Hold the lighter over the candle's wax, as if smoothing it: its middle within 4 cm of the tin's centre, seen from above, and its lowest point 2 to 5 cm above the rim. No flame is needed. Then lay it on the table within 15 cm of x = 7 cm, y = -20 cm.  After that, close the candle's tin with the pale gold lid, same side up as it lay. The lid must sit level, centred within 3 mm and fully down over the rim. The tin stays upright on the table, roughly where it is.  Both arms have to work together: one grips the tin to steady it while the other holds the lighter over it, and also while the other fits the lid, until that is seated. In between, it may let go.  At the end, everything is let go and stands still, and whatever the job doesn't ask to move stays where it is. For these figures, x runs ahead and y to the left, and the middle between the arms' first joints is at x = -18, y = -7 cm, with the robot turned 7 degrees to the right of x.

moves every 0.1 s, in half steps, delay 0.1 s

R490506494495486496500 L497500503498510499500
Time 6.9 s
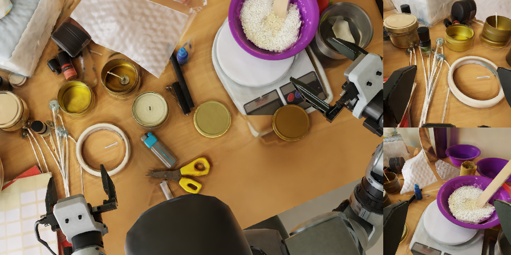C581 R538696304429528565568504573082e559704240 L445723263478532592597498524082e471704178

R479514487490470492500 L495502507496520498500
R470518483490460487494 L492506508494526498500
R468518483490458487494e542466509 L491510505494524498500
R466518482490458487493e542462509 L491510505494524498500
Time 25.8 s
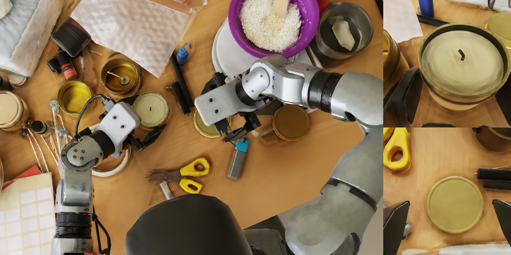C581 R504736287454586476457502590081e555667278 L476739292569546556563499423064e447709220

R494490510
R494490510
R494492510
R497494507
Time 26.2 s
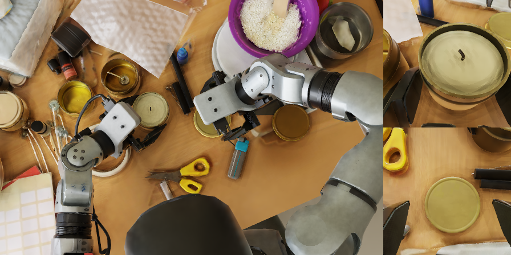C581 R503735288453585477458501591081e555666278 L476739292569546556563499423064e447709220

R498498504
hold
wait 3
R501520498
R503540497
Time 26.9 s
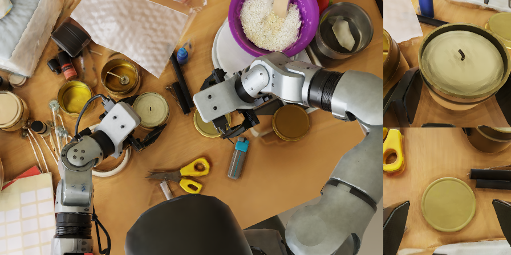C581 R503735288453585478459501591081e555667278 L476739292569546556563499423064e447709220

R505546498
R508538501
R506526500
R504520500
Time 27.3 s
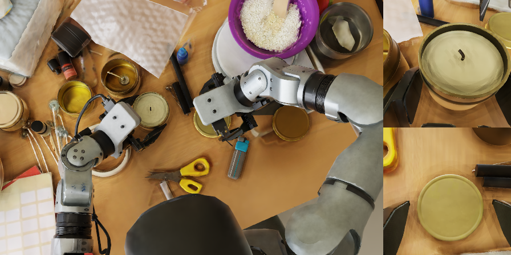C581 R503741289452585478460501591081e554670278 L476739292569546556563499423064e447709220

R503514497
R503510497
R504506495498498499476
R504506495498498499476
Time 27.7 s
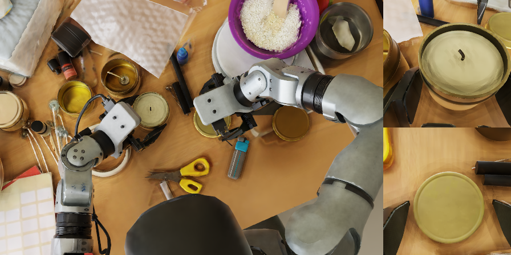C581 R503742289452585479460500591070e553671278 L476739292569546556563499423064e447709220

R504506495498498499487
R504506495498498499488
R504506495499498497488
R504506495499498497488
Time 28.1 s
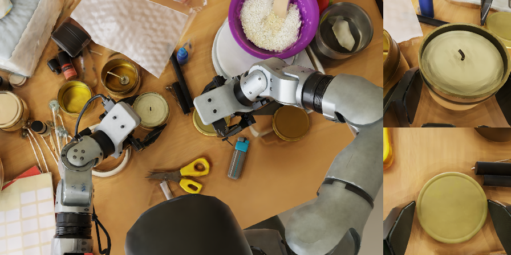C581 R503742289451585478459500591069e553671278 L476739292569546556563499423064e447709220

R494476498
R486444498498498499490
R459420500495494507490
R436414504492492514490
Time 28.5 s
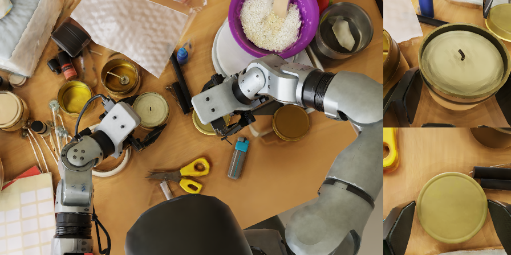C581 R501735289453585477457501590069e552669279 L476739292569546556563499423064e447709220

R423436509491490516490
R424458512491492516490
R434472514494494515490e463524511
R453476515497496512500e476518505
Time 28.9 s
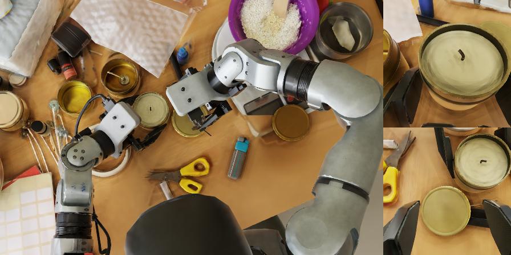C581 R488728289448579468451503587058e547668281 L476739292569546556563499423064e447709220

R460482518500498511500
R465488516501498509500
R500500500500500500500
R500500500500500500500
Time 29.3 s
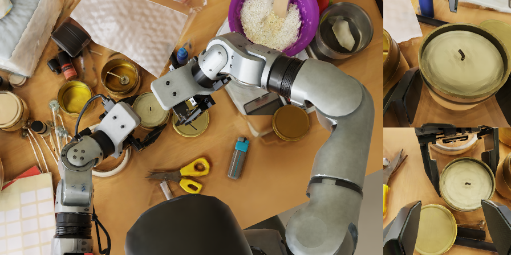C581 R483728290447577466449503586058e543671282 L476739292569546556563499423064e447709220

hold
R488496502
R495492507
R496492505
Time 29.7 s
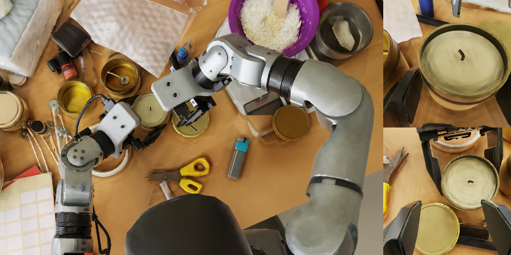C581 R484728289447578466449504586058e544671282 L476739292569546556563499423064e447709220

R495492502
R503492503506514502506
R512494503512528503506
R519496497512536503511
R516498492512536503508
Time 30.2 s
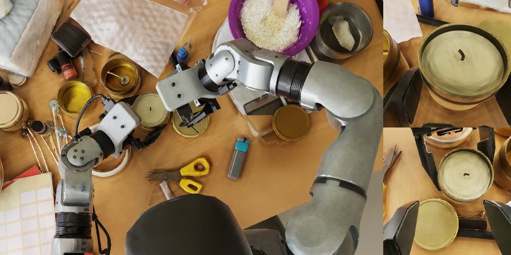C581 R486728290443579478462498592066e548669281 L476739292569546556563499423064e447709220

R514500493512538503509
R516502493513538501506
R515504495511536500506
R513504495509530499500
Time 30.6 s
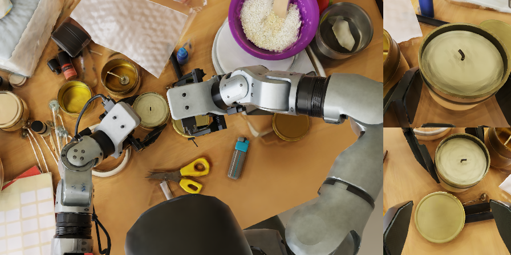C581 R490729290440580498484491598076e554668278 L476739292569546556563499423064e447709220

R510504496508524501500
R512506496508524501505
R512506498508524501505
R512506496508524501500
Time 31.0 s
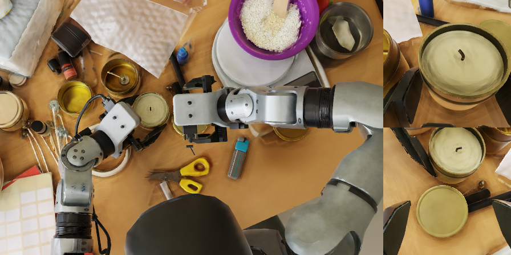C581 R492731289440580511499485599080e556669277 L476739292569546556563499423064e447709220

R507502499506518500500
R504500500503508499500e507512494
Re504510495
hold
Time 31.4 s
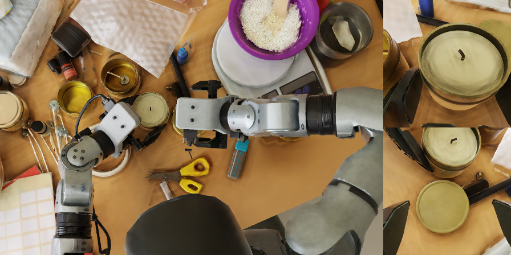C581 R493732289442580517507484598081e557670276 L476739292569546556563499423064e447709220

R497494501
R499498497
hold
hold
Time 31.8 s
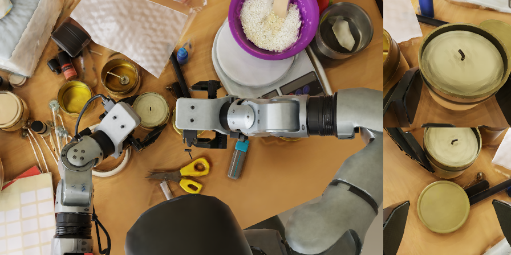C581 R493731289442579517506483598081e558671276 L476739292569546556563499423064e447709220

hold
hold
hold
R501516498
R501530498
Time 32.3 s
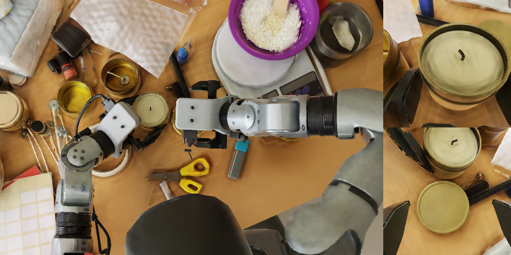C581 R493731288442579517506483598081e558671276 L476739292569546556563499423064e447709220

R502534501
R502528501
R502524501
R500520500
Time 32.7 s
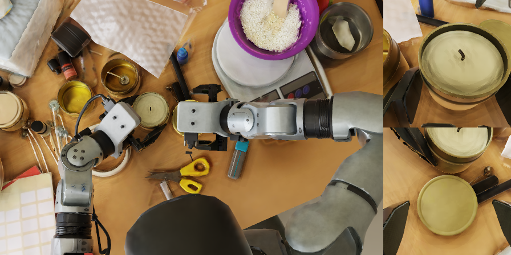C581 R493737288442580517506483598081e557674275 L476739292569546556563499423064e447709220

R500518500
R498518499
R498518499
R500516500
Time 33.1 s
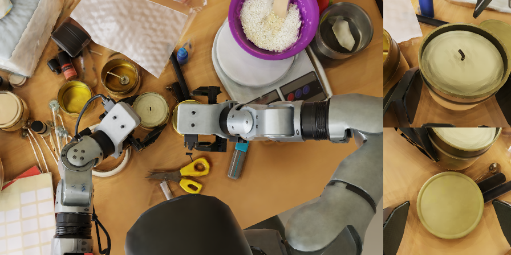C581 R493740288442579517506483598081e557676275 L476739292569546556563499423064e447709220

R500510500
R501506498
R499504497500500500476
R499502497500502500476
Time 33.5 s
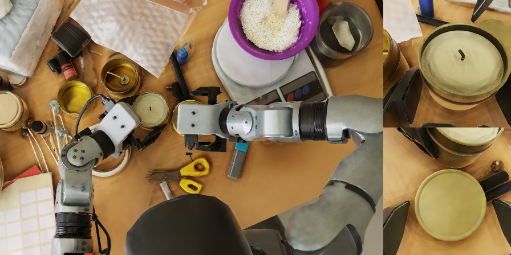C581 R493741288442579518506483598070e556677275 L476739292569546556563499423064e447709220

R501502498498502499487
R502502496498500499487
R500502496498500499487
hold
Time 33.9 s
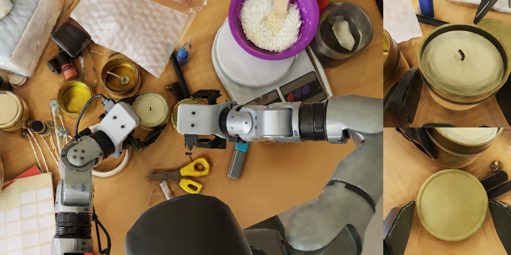C581 R493741289442579518507482598070e556677275 L476739292569546556563499423064e447709220

hold
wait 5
R505490498500498500490
R508480497497496501490
R512458496495486502490
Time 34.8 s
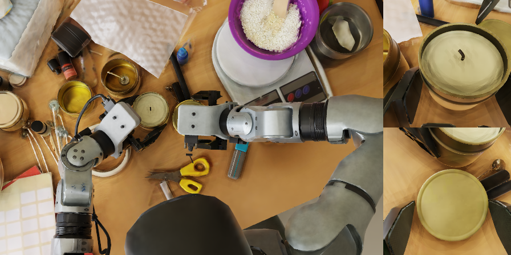C581 R494740287443580516506484599070e557675275 L476739292569546556563499423064e447709220

R511438500493476506490
R503426499492466508490
R497426497490460509490
R487434501490458509490
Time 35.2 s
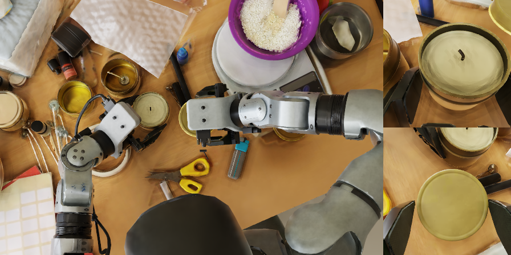C581 R496730286440580500488491599070e560668275 L476739292569546556563499423064e447709220

R481442509490460509490
R458458517491460507490
R441472521492462508490
R457484521498476506490
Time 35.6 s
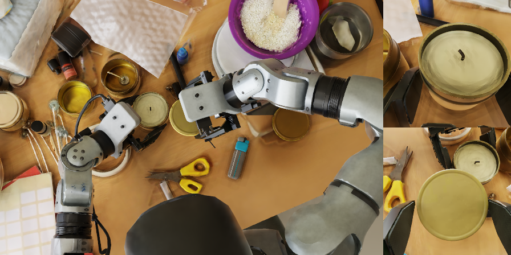C581 R489723286440576476463499593070e556667277 L476739292569546556563499423064e447709220

R467494527500486504490
R466498525500486504490
R458500524500484506490
R470498526500490504490e465522507
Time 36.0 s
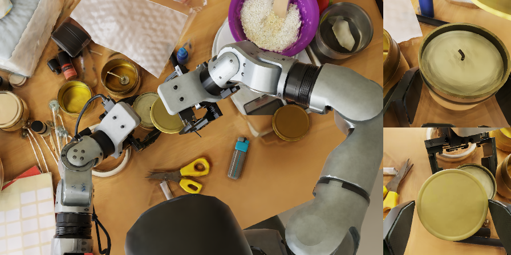C581 R483724288442575468453502588070e547671281 L476739292569546556563499423064e447709220

R477500523501492503490
R480498522505496504490
R483498519505498504490
R482496517502496505490
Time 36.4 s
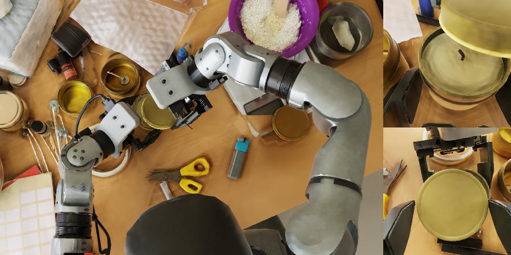C581 R480726290443574464449502586070e542674281 L476739292569546556563499423064e447709220

R483496515502496505490
R482496517503496503490
R484494517505498504490
R488492514505498504490
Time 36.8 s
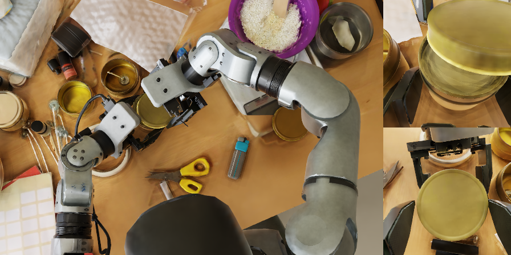C581 R478727290444574462447503585070e539676282 L476739292569546556563499423064e447709220

R493492512
R494490508
R494488508
R494488508
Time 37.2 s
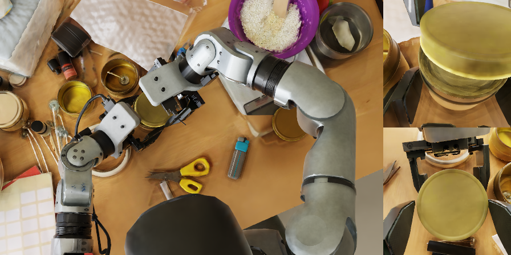C581 R477728291444574462446503584070e538676282 L476739292569546556563499423064e447709220

R496488509
R497492507
R498494506
R498496506
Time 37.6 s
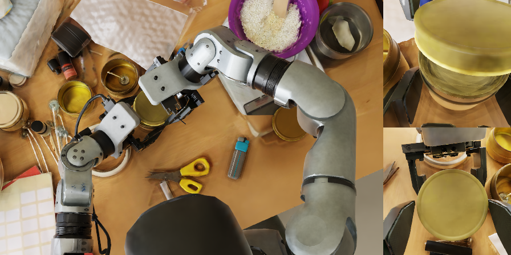C581 R477727291443574463446501584070e538676282 L476739292569546556563499423064e447709220

R498498504
hold
hold
hold
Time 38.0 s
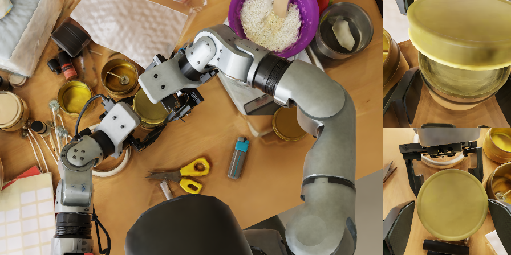C581 R477726292443574463447501584070e538676282 L476739292569546556563499423064e447709220

R501510498497500503490
R503518499495500507490
R503520499496500505490
R503518499
R497512497
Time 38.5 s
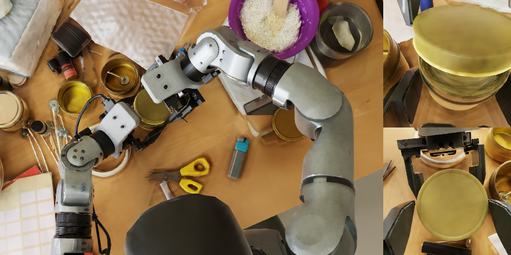C581 R477729292441571462446500584070e537678281 L476739292569546556563499423064e447709220

R494510493
R493508491502500496490
R493508491504502491490
R497512492511500479490
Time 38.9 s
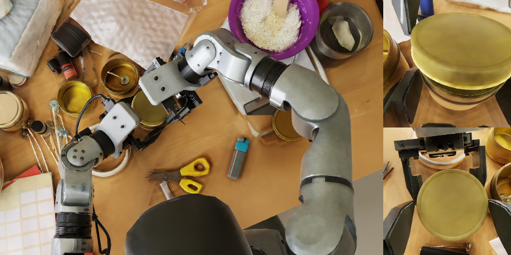C581 R475729291442572463446500584070e536678281 L476739292569546556563499423064e447709220

R500518496517500468490
R503520499518500473490
R506522500513502479490
R504516500507502488490
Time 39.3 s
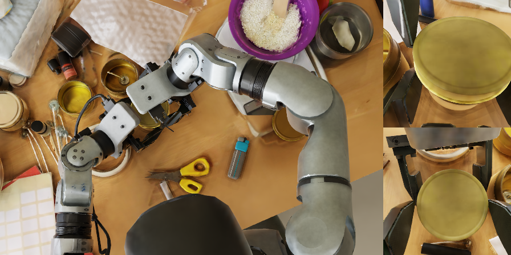C581 R475732291453583470446500584070e534675282 L476739292569546556563499423064e447709220

R504510500503500493490
R504506500
R504506500
R504506500
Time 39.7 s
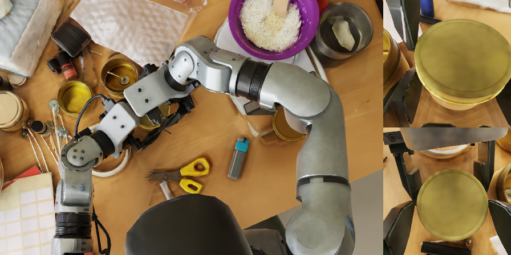C581 R475732291455585471446500584070e533675282 L476739292569546556563499423064e447709220

R504506500
R503506499
R503506499
R503506499
R503506497
R503504499
R503504499
R503504499
R503504497
R503502499
R503502499
R503504499
R503504499
R503502499
hold
R503502499498500499514
R503502499498502499512
R501500498499500502509
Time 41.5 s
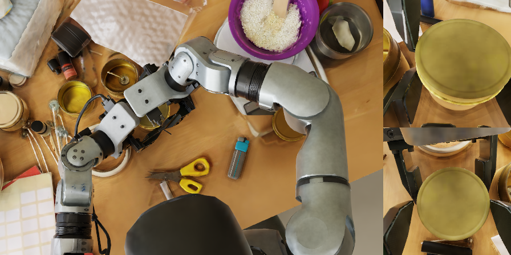C581 R477734290458586471447503585080e533675282 L476739292569546556563499423064e447709220

R490488502
R492488503
R494492504
R506476511 L500500500500500500514
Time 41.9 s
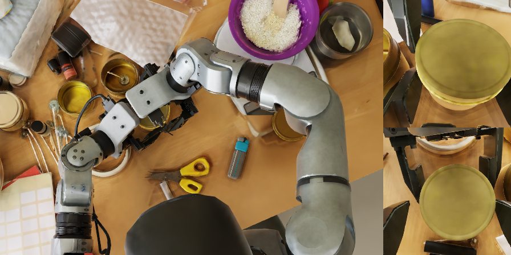C581 R476733290456585471447502584081e534674282 L476739292569546556563499423064e447709220

R519460517 L500500500500500500510
R531446519 L487484490500500500505
R533444516 L476472484
R529450514 L475464483
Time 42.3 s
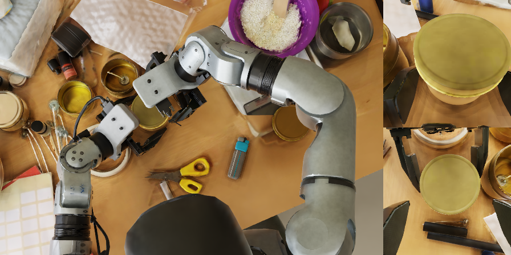C581 R481725295456586473447500585081e537671283 L474739290568548555563498423074e446709218

R516470504 L480460485
R503488499 L480464485
R497496497 L479468487
L484472491
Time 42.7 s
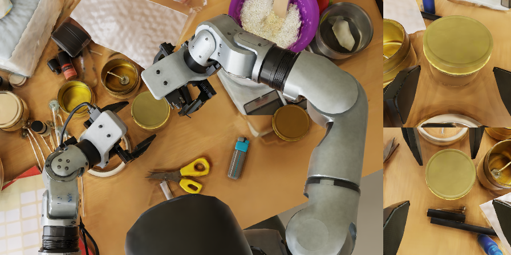C581 R483722296456585472446500584081e540668283 L470734287569548555563498422074e443708215

L488476493
L490478494
L489480495
L489480495
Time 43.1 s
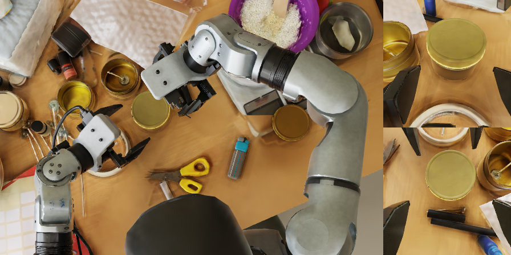C581 R483721296456585471446501584081e540668283 L468731285569547555563498422074e441707213

L489482495
L491484496
L494488500
L496490500
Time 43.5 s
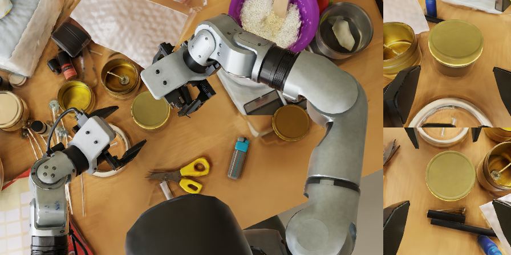C581 R483721295456585471446501584081e540668283 L467730284569547555563498422074e440706212

L497492501
L497492501
L497492501
L497492501
L499496502
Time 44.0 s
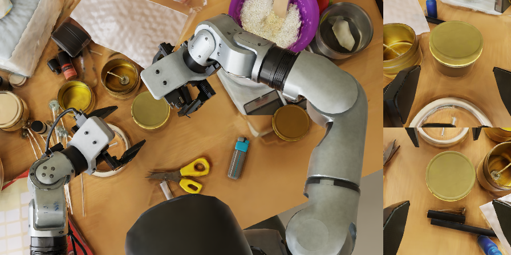C581 R483721295456585471446501584081e540668283 L467729284569547555563498423074e440706212

hold
hold
hold
hold
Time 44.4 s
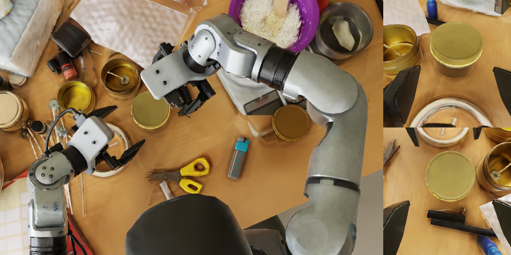C581 R483721295456585471446501584081e540668283 L467729284569546555563498423074e440706212

hold
hold
hold
hold
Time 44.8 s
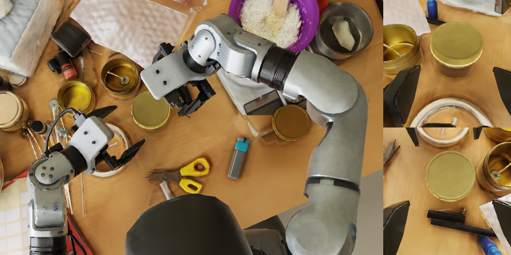C581 R483721295456585471446501584081e540668283 L467729284569546555563498423074e440706212

hold
hold
hold
hold
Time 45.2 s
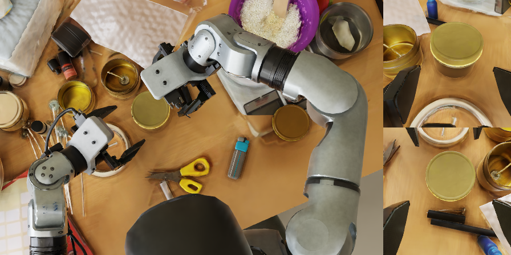C581 R483721295456585471446501584081e540668283 L467729284569546556563498423074e440706212

done
